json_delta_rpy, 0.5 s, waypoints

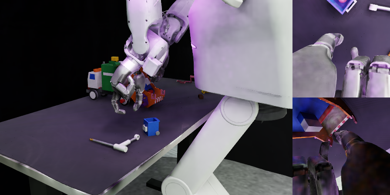R 349 3 116, 21 1 -98, -3 -100 -1, 15, tips -37 -83 196, -33 -103 194, -18 -75 99, 1 -78 91, 19 -87 80. L 282 263 71, -29 1 -96, 61 77 -17, 26, tips -43 79 196, -42 113 197, -17 75 101, 3 76 93, 21 82 84. Camera -227 922 338, 54 -80 -26, -83 -56 0

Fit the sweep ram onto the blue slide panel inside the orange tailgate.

{"right": {"position": {"x": 0.0, "y": 0.1, "z": 0.0}, "rotation": {"roll": 0.0, "pitch": 0.1, "yaw": 0.0}, "grip": 0.19, "thumb": {"thumb_x": 0.2, "thumb_y": -0.4, "thumb_z": -0.2}, "index": {"index_x": 0.1, "index_y": 0.3, "index_z": -0.2}}, "left": {"position": {"x": -56.2, "y": 107.7, "z": -20.2}, "rotation": {"roll": 12.2, "pitch": -3.8, "yaw": 31.4}, "grip": 0.26, "thumb": {"thumb_x": -0.1, "thumb_y": -0.1, "thumb_z": 0.0}, "index": {"index_x": 0.1, "index_y": -0.2, "index_z": -0.1}}}
